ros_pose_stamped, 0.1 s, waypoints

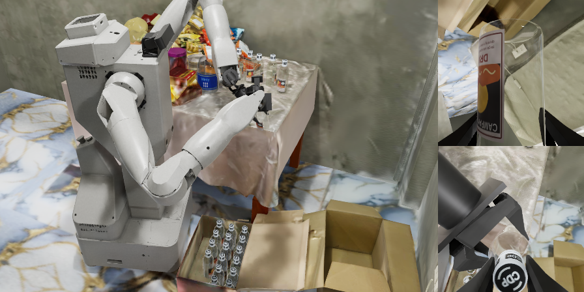R 535 -69 918, 10 80 -60, 99 -2 13, 29. L 546 -29 844, 69 -31 -65, 68 59 43, 53. Camera 525 -1473 1678, -9 82 -56, 99 11 0
right_pose: {position: {x: 0.5347, y: -0.0691, z: 0.9183}, orientation: {x: -0.619, y: -0.644, z: -0.359, w: 0.271}}
right_gripper: {position: 0.0293}
left_pose: {position: {x: 0.5457, y: -0.0289, z: 0.8443}, orientation: {x: 0.451, y: 0.790, z: 0.037, w: 0.415}}
left_gripper: {position: 0.0529}

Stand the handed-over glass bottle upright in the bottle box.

right_pose: {position: {x: 0.5353, y: -0.0695, z: 0.9309}, orientation: {x: -0.621, y: -0.640, z: -0.363, w: 0.271}}
right_gripper: {position: 0.0000}
left_pose: {position: {x: 0.5443, y: -0.0281, z: 0.8330}, orientation: {x: 0.449, y: 0.792, z: 0.037, w: 0.412}}
left_gripper: {position: 0.0900}
